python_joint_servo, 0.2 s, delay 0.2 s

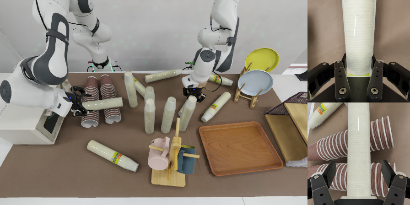R joints 12 17 -19 -100 28 86 -105, 509 -343 155, -44 44 -79, 90 15 -41, 76. L joints -7 -5 -26 -147 -4 143 10, 400 224 27, 0 0 -100, -57 -82 0, 49. Camera 976 -44 797, -59 3 -81, 2 100 2
right.servo_j([0.206, 0.298, -0.331, -1.740, 0.487, 1.494, -1.832])
right.gripper.move(0.076)
left.servo_j([-0.127, -0.096, -0.445, -2.568, -0.068, 2.503, 0.180])
left.gripper.move(0.049)

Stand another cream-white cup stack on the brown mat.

right.servo_j([0.206, 0.298, -0.331, -1.740, 0.487, 1.497, -1.831])
left.servo_j([-0.151, -0.234, -0.493, -2.517, 0.004, 2.384, 0.175])
left.gripper.move(0.008)
